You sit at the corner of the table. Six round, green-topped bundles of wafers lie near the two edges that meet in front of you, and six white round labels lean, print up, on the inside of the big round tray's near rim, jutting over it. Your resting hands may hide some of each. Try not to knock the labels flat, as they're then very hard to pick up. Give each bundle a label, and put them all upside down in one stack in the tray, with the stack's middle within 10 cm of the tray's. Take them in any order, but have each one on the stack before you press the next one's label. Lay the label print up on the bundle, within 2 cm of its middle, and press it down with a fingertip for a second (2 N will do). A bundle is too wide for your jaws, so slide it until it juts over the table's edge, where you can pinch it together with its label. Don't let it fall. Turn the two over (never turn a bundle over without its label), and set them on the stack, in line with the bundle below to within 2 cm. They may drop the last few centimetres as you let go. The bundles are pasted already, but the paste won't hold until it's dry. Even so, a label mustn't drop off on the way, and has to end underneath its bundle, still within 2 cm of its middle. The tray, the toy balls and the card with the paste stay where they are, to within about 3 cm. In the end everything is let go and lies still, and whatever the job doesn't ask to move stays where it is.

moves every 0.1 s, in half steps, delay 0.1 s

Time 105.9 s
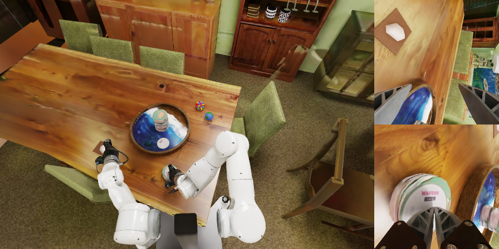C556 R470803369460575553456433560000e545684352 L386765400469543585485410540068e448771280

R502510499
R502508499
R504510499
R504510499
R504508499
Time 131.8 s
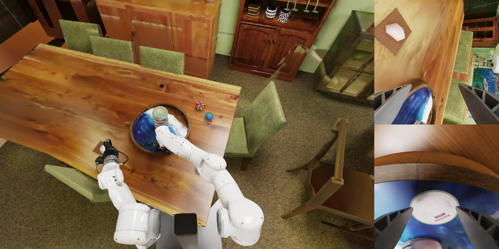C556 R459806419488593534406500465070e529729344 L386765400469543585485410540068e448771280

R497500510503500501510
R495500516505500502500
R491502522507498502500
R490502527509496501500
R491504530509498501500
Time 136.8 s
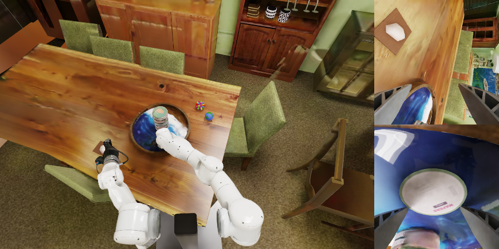C556 R455809428482588544407500462072e525730342 L386765400469543585485410540069e448771280

R508506499
R508506499
R508506499
R508506499499500498495
R506506500499500498495
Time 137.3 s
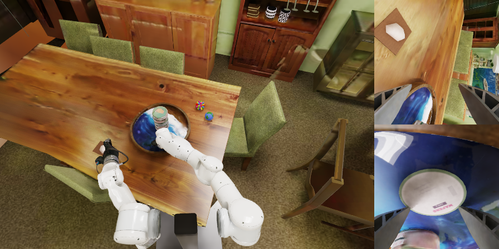C556 R455809428483588544407500463070e525730342 L386765400469543585485410540069e448771280

R506506500
R508506499
R508506499
R508506499
R508506499
R508506499
R508506499
R508506499
R508506499
R508506499
R508506499
R508506499
R508506499
R508506499
R508506499
R508506499
R508506499
R508506499
R508506499
R508506499
R508506499
R508506499
R508506499499500498495
R508506499499500498495
R508506499
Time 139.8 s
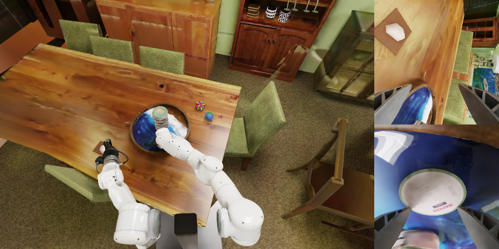C556 R455809428483588544407500462065e525730342 L386765400469543585485410540069e448771280

R508506499
R508506499
R508506499
R508506499499502498494
R508506499499502498494
R508506499499500498495
R511506501
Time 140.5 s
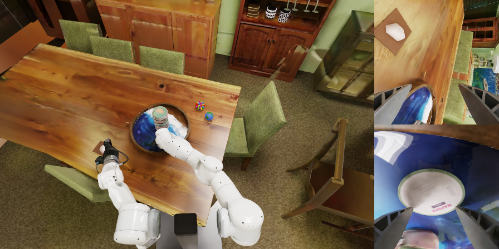C556 R454809428483588544407500463061e525730342 L386765400469543585485410540069e447771280

R511506501
R511506501
R511506501
R511506501
R511506501
R511506501
R511506501
R511506501
R511506501
R511506501
R511506501
R511506501
R511506501
R511506501
R511506501
R511502501 L499500503497506510513
R511498501 L499502504493510517513
R511482501 L500504506485518537507
R510466503 L501504510478528552500
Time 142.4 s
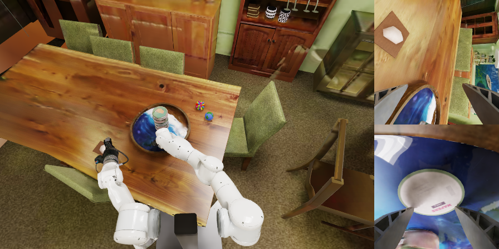C556 R456809427484589543407502463059e528731342 L385765401469543585502411546080e441770278

R520444502499506504500 L502504512473534562500
R535430498501510508500 L500504513473536569500
R574434494499512509493 L502504512472536567500e396462468
R594440485498514511493e620512510 L502506512471536565500e394454475
R612446489499514511493e636496508 L505506513473536562500
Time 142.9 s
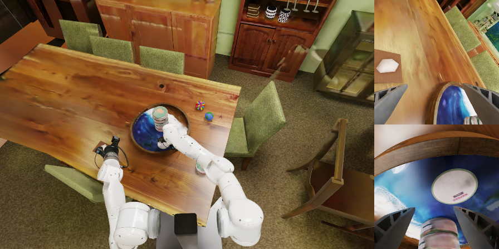C556 R473797425484590541404495473053e545735343 L385765404469545584564445553080e419763272

R621450488502510506500 L508508510473534558500
R621454484502510506495 L510508509472538560500
R621460484500510506500e623474481 L511508509471540565500
R622462486499508504495e621456478 L511508509469540565500e398398505
R627462488499508503500 L513510508469542565500e400382515
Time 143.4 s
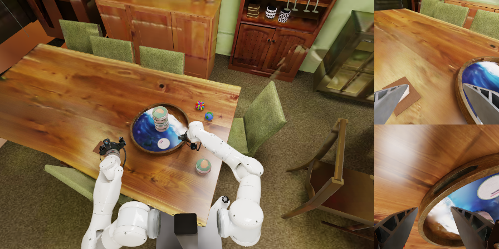C556 R507788421485590541402491483046e577732339 L388766407471550582595504532080e397745272

R623468483499508504500 L511508509471540563500
R626470486499508504500e599456449 L515514506471538557500
R628476484497508503500e589448446 L519510506471542558500e445366548
R631476487497510503500 L521512506468544562500e452342565
R622486486495512504500 L521512506468544562500
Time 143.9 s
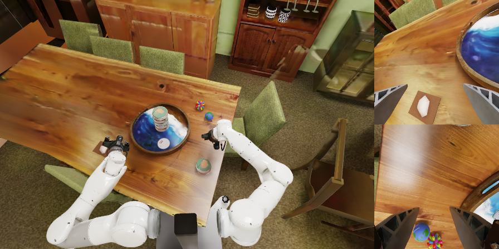C556 R542783416486591539401488491044e600723327 L393768410473555579581558488080e381719280

R616490488495514504500 L518514504468544560500
R583498491495512504500 L526522502466544554500
R558500495496510501500 L532524502466544550500
R521498499e510480492 L537524502465548552500
R505494502e508478497 L539524504462552555500
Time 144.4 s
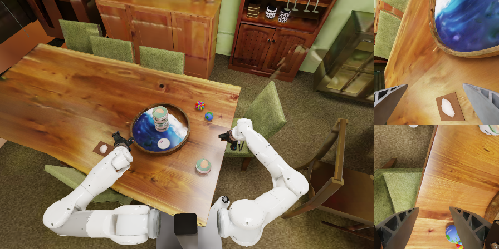C556 R561784414488593535401486501044e609718318 L399770411475563574532577445080e380712291

R497494503 L547528503460556556500
R497494503 L552530503456558555500
R497492503 L563534504455558547500
R498492505 L568530508458554538500
R497494503 L580536511455552528500
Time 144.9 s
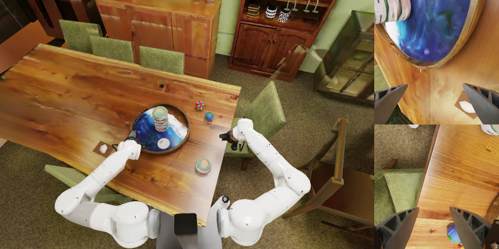C556 R561784414487593535401486501044e609716318 L415778412479579558465550421080e386717307

R499496503 L592542515451550519500
L604548519452544508500
L610552519452538502500
Re502490499 L613558521451530493500
Re502490499 L611560523452522489500
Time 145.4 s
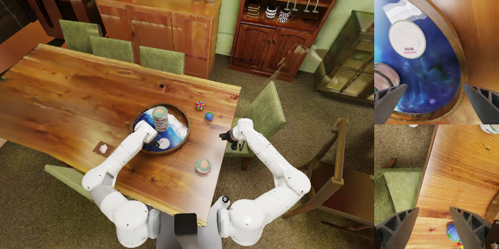C556 R561783414487592536401486501044e609716318 L443791416492597524430512429080e405723331

L592558521461512490500e617484583
L576556518467506490500e616482566
L538552512480504496500
L521546506490500497500
L503530501
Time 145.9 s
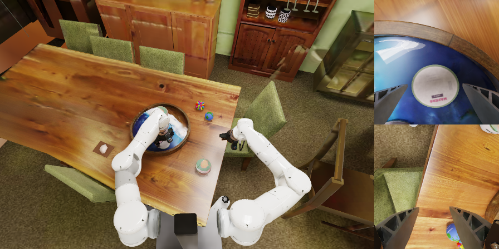C556 R561783414487592536401486501044e610715318 L460804420500600500425500434080e428722346

L499520498
L500510500
L502506499
hold
hold
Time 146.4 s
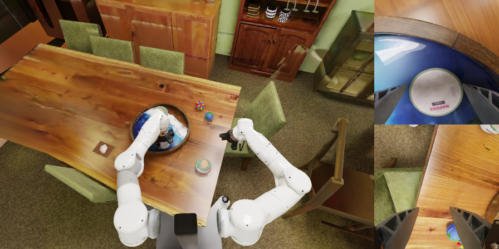C556 R561783414487592536401486501044e610715318 L460807420500600500425500433080e430723347

hold
L499502498
L501504496
L501506496
L499508496
L499508496
L499508498
L497508499
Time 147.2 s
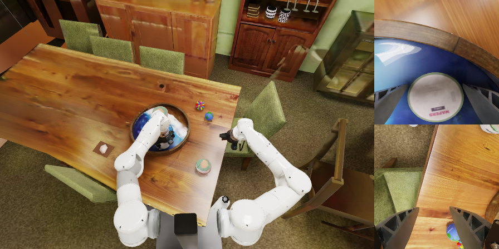C556 R561783414487592536401486501044e610715318 L460809419500600500425500434080e430724346

L497508499
L500506500
L498504501
L498504501
hold
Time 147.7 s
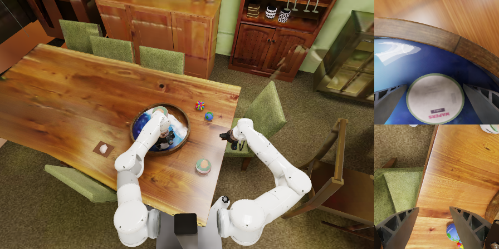C556 R561783414487592536401486501044e610715318 L460809419500600500425500434081e430724346

hold
L499504498
L499504498
L499504498
L499504498
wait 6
L497504499
L496506499499500503500
L496506499
L497506499
L497508497
L497508497
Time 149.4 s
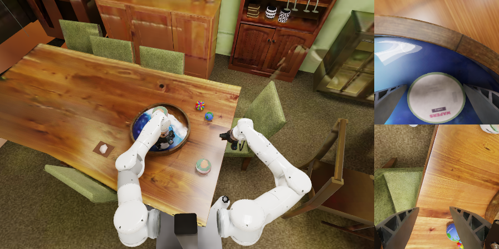C556 R561783414487592536401486501044e610715318 L460809420500600500425500434081e431724347

L497506497
L496506495
L496508495
L496508495498500501491
L496506495498498501491
L496506493498498501495
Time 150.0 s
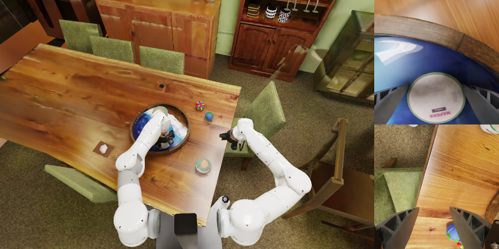C556 R561783414487592536401486501044e610715318 L460809420500600500425500433074e431724347

L496506493
L496506493
L496506493
L496506493498500501495
L496506493498500501495
L496506495498500501495
L496506495498500501506
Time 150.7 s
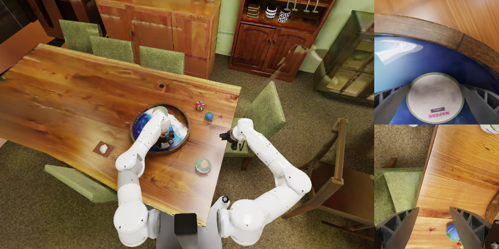C556 R561783414487592536401486501044e610715318 L460810420500600500425500434073e431724347

L496506495
L496506495
L496506495
L496506495
L496506495
L496506495
L496506495
L496506495
L496506495
L496506495
L496506495
L496506495
L496506495
L496506495
L496506495
L496504495
L496498495
L496494495
L496488495
L499480498
L501480502
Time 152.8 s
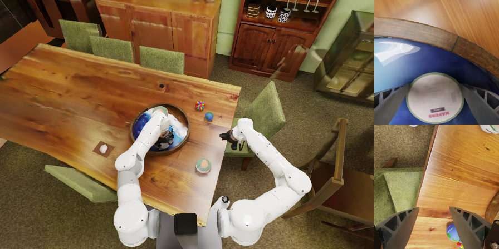C556 R561783414487592536401486501044e610715318 L460808419499600499425499434072e431724347

L501482504
L498490501
L498494501
L498496501
L500496500
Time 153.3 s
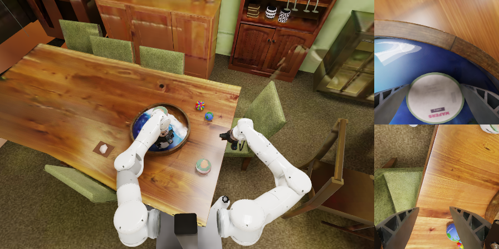C556 R561783414487592536401486501044e610715318 L460806419500600499425499433072e429723346

L500496500
L500496500
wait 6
L501492502505500496500
L501484502509500495500
L502474499515502489500
L506464500523504481500
L520458485523516486500
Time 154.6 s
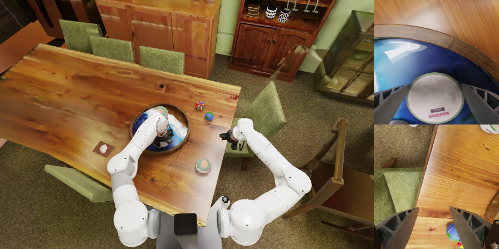C556 R561783414487592536401486501044e610715318 L460800420508599511426513434072e420724343

L542458469519530494500
L575466447513550502500
L587476432508564510500e492488501
L600492421505568513500e510492511
L602498421505568513500
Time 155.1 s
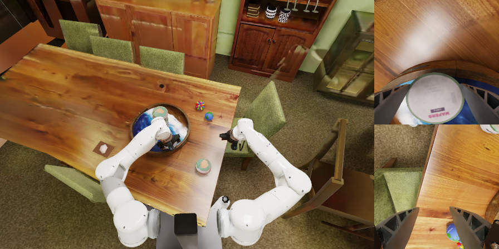C556 R561783414487592536401486501044e610715318 L478792406512598516404516475072e413723339

L605508418504568511500
L604510422506566511500
L604516420504564511500
L604518420504564511500
L600516428505562509500
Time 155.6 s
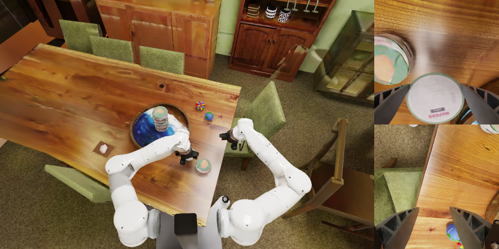C556 R561783414487592536401486501044e610715318 L504795386511599513406506535072e423724343

L595516432505560509500
L569510449503544508500
L547508465501530504500
L521504487501514502500
L508502493
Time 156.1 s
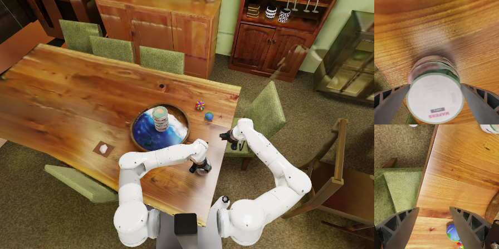C556 R561783414487592536401486501044e610715318 L520797375510599512424500565072e434725347

hold
hold
hold
L500508500
L500514500
L501522497
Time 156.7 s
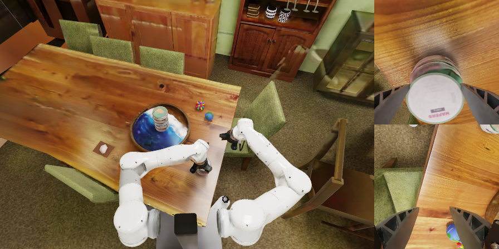C556 R561783414487592536401486501044e610715318 L520798375510599512424500565072e434726347

L501526497
L501522497
L501514497
L501506497500502500514
L501504497500502500508
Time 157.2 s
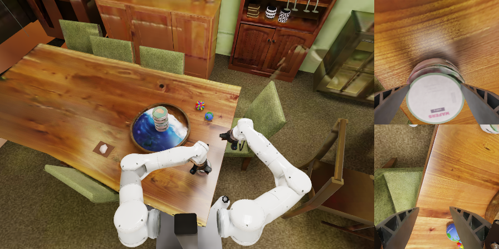C556 R561783414487592536401486501044e610715318 L520802375510599512424500565075e435728346

L501502497500500500505
L501502496
L501502497
hold
L501496497
L501488497
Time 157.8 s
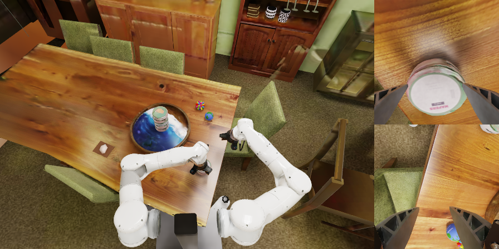C556 R561783414487592536401486501044e610715318 L520802374510599512424500565079e434729345

L503478501497494492493
L502474506497488486493
L501478510493476475479
L504484507488468466482
L499492511485464463472
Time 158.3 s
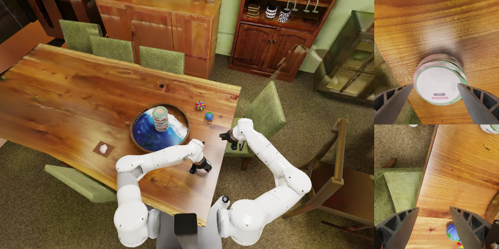C556 R561783414487592536401486501044e610715318 L521798375525596509416517552057e427731342

L502494512482464460480
L502500512478466461472
L501504515476466462480
L499512515474466462478e467540448
L497516516473468463487e474540450
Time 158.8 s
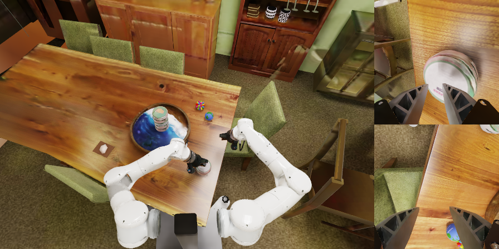C556 R561783414487592536401486501044e610715318 L523798377556583503419555518012e415738331

L498520513476476472488
L496522512481482481494
L498518507490490489500
L495518504
L497512503
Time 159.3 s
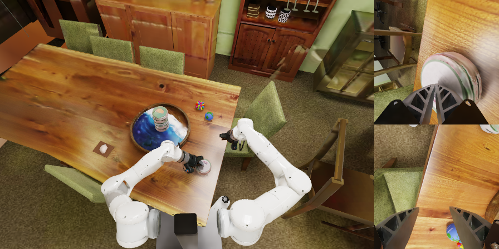C556 R561783414487592536401486501044e610715318 L523803379569573500427569499000e412744324

L497510503
L496508501
L496508501
L496508501
L496508501
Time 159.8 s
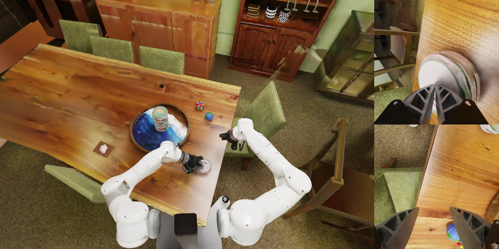C556 R561783414487592536401486501044e610715318 L523804379569572500428569500000e412744324

L496508501
L496508501
L496508501
L496508501
L496508501
L496508501
L496508499
L496508499
L496508501
L496508501
L494508500
L494500500
L492492501
L465476503498490505500
L444462509494482506500
L407456513490474508500
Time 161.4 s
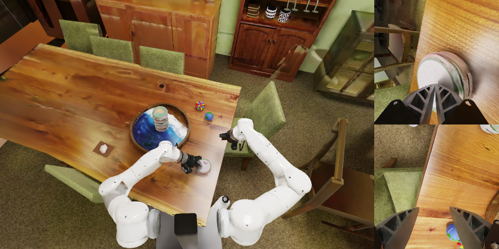C556 R561783414487592536401486501044e610715318 L517800379567574502426567492000e407741321

L381458511488466508500
L365462512489464510500
L368462509488464508500
L367460512490464508500e441450438
L366460510492466507500e447448438
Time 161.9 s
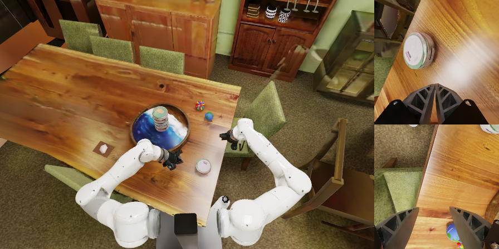C556 R561783414487592536401486501044e609715319 L484790381559580513429559461000e390728309

R491502492496512506500 L367458512494468506500
R483506487491524511500 L365458512494468508500
R466510474482542517500 L366460510494468508500
R452514464476560523500 L366460510496470506500
R431520454474568524500 L364460510498470505500
